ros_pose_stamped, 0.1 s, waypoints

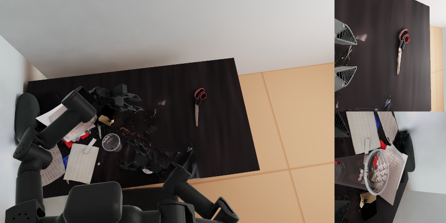R 323 14 115, 47 82 -34, 87 -50 1, 99. L 524 -82 214, 4 -71 -71, -100 -6 0, 39. Camera 117 -212 1386, 30 -1 -95, -3 -100 0
right_pose: {position: {x: 0.3226, y: 0.0138, z: 0.1150}, orientation: {x: -0.707, y: -0.413, z: -0.498, w: 0.286}}
right_gripper: {position: 0.0991}
left_pose: {position: {x: 0.5236, y: -0.0822, z: 0.2141}, orientation: {x: 0.672, y: -0.634, z: 0.279, w: 0.262}}
left_gripper: {position: 0.0392}

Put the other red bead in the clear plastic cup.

right_pose: {position: {x: 0.3218, y: 0.0127, z: 0.1150}, orientation: {x: -0.710, y: -0.407, z: -0.498, w: 0.287}}
right_gripper: {position: 0.0997}
left_pose: {position: {x: 0.5238, y: -0.0819, z: 0.2140}, orientation: {x: 0.675, y: -0.630, z: 0.283, w: 0.260}}
left_gripper: {position: 0.0403}
